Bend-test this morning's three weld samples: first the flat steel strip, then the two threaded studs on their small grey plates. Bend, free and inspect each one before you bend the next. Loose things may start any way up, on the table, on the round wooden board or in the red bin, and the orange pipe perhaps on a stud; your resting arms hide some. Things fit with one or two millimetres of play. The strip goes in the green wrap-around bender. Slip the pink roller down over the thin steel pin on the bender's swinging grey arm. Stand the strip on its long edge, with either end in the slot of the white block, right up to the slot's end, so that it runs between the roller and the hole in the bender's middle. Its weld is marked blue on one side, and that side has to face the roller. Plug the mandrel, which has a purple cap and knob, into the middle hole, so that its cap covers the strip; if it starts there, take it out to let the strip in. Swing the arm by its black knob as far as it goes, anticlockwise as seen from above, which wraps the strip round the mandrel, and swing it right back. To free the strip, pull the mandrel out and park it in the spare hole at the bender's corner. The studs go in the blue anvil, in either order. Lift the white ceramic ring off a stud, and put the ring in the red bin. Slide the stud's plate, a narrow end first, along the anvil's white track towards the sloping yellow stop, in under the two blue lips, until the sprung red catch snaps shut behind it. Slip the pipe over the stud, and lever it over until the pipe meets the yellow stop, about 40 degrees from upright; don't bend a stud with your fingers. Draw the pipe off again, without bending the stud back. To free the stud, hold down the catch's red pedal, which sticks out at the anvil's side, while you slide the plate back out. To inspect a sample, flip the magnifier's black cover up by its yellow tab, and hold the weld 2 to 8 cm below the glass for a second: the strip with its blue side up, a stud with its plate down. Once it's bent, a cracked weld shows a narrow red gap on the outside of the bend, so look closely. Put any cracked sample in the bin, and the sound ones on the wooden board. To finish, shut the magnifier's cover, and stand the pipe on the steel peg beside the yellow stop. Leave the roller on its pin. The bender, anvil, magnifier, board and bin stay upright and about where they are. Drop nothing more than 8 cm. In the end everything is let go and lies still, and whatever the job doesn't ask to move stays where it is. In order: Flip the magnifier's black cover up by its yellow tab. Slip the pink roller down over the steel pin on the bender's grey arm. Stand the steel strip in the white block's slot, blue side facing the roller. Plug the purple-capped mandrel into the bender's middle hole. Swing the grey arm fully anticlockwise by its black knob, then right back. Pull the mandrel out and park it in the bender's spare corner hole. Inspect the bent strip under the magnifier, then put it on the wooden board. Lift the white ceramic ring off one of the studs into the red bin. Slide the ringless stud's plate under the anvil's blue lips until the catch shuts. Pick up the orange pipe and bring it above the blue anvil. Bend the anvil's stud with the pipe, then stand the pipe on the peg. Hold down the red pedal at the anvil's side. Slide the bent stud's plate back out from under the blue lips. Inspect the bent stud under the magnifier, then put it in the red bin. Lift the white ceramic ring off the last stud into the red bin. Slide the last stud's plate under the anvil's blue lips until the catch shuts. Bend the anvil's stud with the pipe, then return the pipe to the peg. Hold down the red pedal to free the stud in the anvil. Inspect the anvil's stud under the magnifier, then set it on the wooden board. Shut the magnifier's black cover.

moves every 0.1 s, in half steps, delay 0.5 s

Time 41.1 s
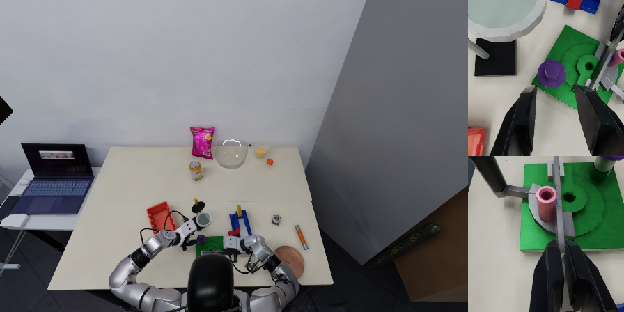C549 R494764342425566497496500600004e556735306 L465748353555576533553498415033e414710304

L511518509
L520534517
L521540519
L516536518
L513528515
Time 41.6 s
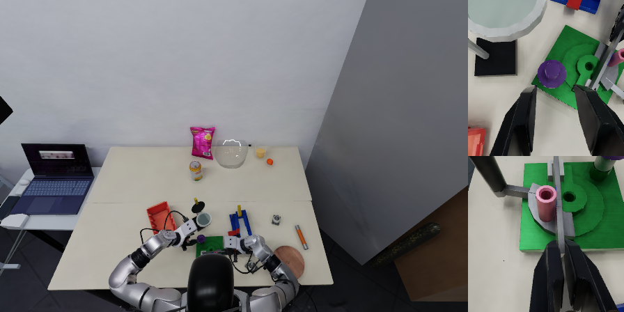C549 R494765342425566497496500600004e556735306 L465748353555576533553498415033e415711304

L512522513
L507512510
L504506505
L502502503502500503467
